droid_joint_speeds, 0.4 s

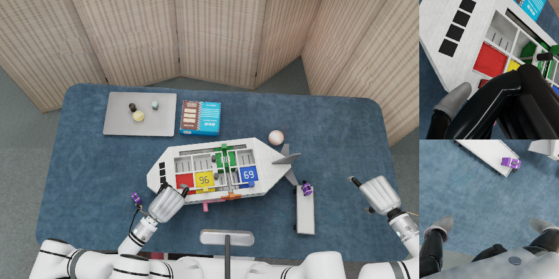R joints 7 -44 -3 -80 -110 85 5, 278 -441 246, 22 13 -97, 83 49 26, 98, tips 2 71 144, -5 159 145, -14 80 85, -30 80 74, -46 82 67. L joints -11 -86 5 -99 117 83 71, 279 162 202, 57 -23 -79, 45 -72 53, 43, tips 9 91 129, 27 129 146, 22 86 74, 40 82 70, 57 84 62. Camera -16 50 1337, 40 0 -92, 3 -100 1

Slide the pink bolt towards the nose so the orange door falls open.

[0.00, 0.00, 0.00, 0.00, 0.00, 0.00, 0.00, 0.00, 0.000, 0.000, 0.000, 0.000, 0.000, 0.000, 0.000, 0.000, 0.000, 0.000, 0.000, 0.000, 0.000, 0.000, 0.000, -0.30, -0.33, -0.02, 0.01, 0.14, -0.77, 0.98, 0.58, 0.000, 0.000, 0.000, 0.000, 0.000, 0.000, 0.000, 0.000, 0.000, 0.000, 0.000, 0.000, 0.000, 0.000, 0.000]
